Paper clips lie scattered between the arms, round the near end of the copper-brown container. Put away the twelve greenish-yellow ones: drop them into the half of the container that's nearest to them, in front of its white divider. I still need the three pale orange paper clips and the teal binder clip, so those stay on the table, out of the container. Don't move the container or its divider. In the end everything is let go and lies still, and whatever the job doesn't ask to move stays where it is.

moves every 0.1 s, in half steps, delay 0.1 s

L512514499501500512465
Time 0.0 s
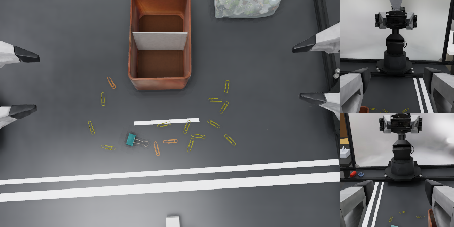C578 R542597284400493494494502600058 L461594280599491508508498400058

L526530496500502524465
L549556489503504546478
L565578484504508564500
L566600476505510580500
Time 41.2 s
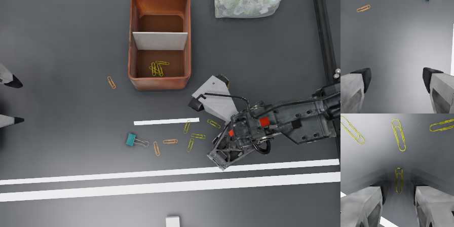C578 R537678272500600500570500571025 L436636284552585508515500401056

R504510506500502496493
R504510506500500496494
R504510506500500496487
R506510506502500496490
R504510506502502496485
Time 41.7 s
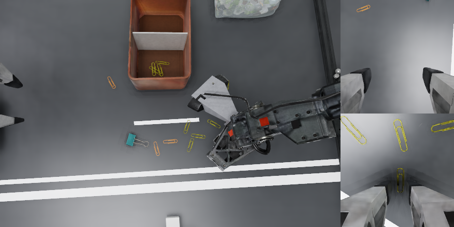C578 R537678271499600500570501571010 L436636284552585508515500401056

R505506508500502496491
R503488510
R501470510
R480428527500498500500
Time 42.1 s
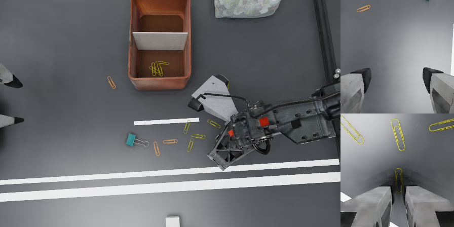C578 R538676273503600501570498571006 L436636284552585508515500401056

R457392539500494504496
R432378564500490504496
R417380579500488504496
R406394594500486504496
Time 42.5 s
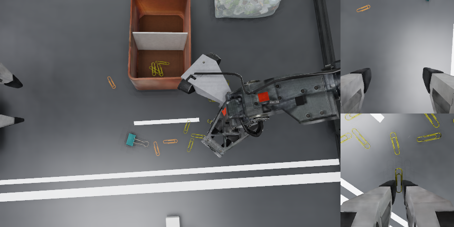C578 R530660281503600501565498576006 L436636284552585508515500401056

R401406600500486504496
R395430607500486502496
R393448613500486502496
R399490606500488504496
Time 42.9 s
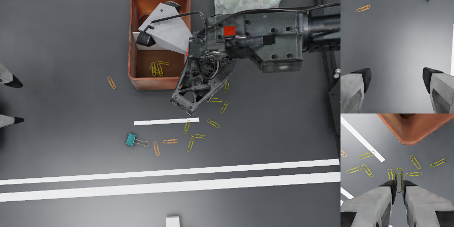C578 R513648299503600500557498582006 L436636284552585508515500401056

R408526598500488504496
R434562566500490502496
R453580541500494504496
R471564518500496506496
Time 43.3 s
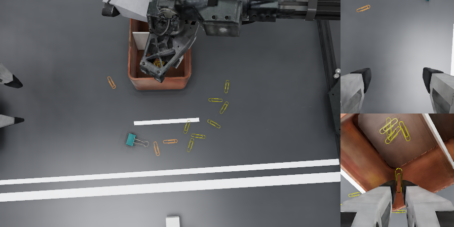C578 R503658312504600500552498585006 L436636284552585508515500401056

R480542507500498506496
R490518503
R494506500
R498496502
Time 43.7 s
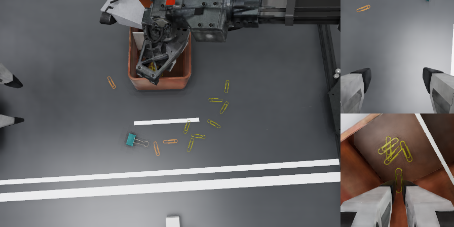C578 R501664313502600500551499586006 L436636284552585508515500401056

R498494502
R496496502
R496494502
R496492500
R498496502
R496494502
R498496502
R498496504
R498496500
R498496502
hold
R498496500
R498496500
R498496500
R498496502
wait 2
R498496500
R500478500500500500514
R502460498500500500508
R513422485500500500505
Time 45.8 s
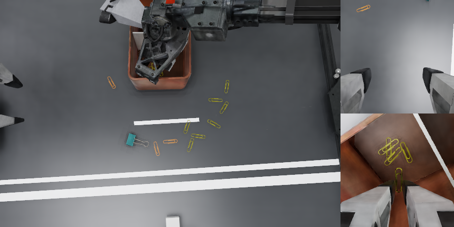C578 R501660313502600500551499586014 L436636284551585508515500401056

R524392471
R552412435500498502510
R574446403500498500510
R592510384500496498506
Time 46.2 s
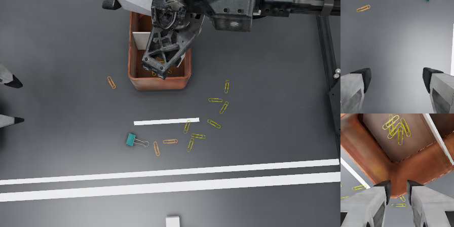C578 R508646306500600500552500586022 L436636284552585508515500401056

R596556380
R589600397
R582624411500496496500
R564630438500498494500
